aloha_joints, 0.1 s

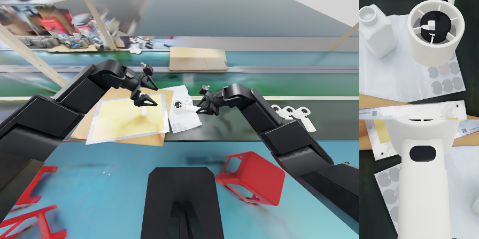R joints -28 28 31 -92 -53 50 65, 510 -74 166, 11 69 -71, 99 -16 0, 32. L joints 42 -40 -41 89 70 -54 -64, 533 130 234, 4 -70 -71, -100 -7 1, 91. Torso joints 57. Base. Camera 217 25 571, 50 -1 -87, -1 -100 1
[0.736, -0.692, -0.721, 1.546, 1.219, -0.948, -1.117, 0.91, -0.482, 0.482, 0.544, -1.607, -0.920, 0.875, 1.136, 0.32, 0.057, 0.000, 0.000, 0.000]

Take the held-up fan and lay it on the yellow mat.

[0.751, -0.685, -0.739, 1.549, 1.236, -0.966, -1.130, 0.92, -0.570, 0.461, 0.608, -1.505, -0.965, 0.983, 1.142, 0.00, 0.057, 0.000, 0.000, 0.000]
